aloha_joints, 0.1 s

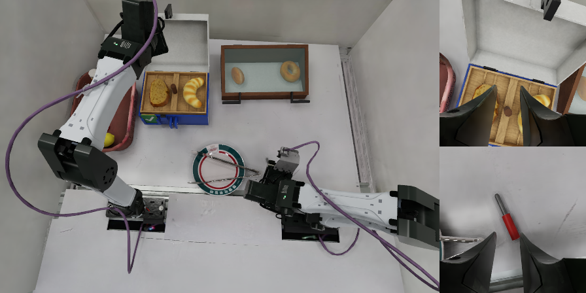R joints 77 69 30 -47 51 86, 143 -171 65, 75 -14 -64, -19 -98 -1, 30. L joints -14 98 97 -32 -18 -22, 482 238 291, 84 15 -53, 25 -96 13, 26. Camera -26 25 839, 31 0 -95, 5 -100 2
[-0.242, 1.702, 1.687, -0.565, -0.322, -0.388, 0.30, 1.344, 1.208, 0.519, -0.817, 0.883, 1.508, 0.34]

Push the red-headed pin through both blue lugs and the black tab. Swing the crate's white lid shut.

[-0.255, 1.767, 1.728, -0.312, -0.247, -0.140, 0.31, 1.344, 1.208, 0.519, -0.817, 0.883, 1.508, 0.34]
